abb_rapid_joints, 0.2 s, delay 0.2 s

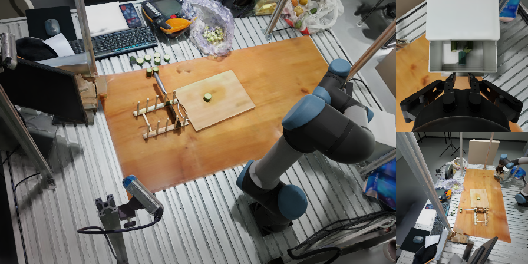R joints -237 -84 118 -131 -106 68, 324 -378 158, -17 -24 -96, -81 59 0, 34. Camera -106 603 1348, 36 -29 -88, -35 -92 16
MoveAbsJ [-237.1,-84.0,118.4,-130.8,-105.8,68.3], vmax, fine, tool0;
g_MoveTo 34.5;

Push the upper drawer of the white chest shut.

MoveAbsJ [-241.5,-83.0,118.0,-132.4,-105.3,63.8], vmax, fine, tool0;
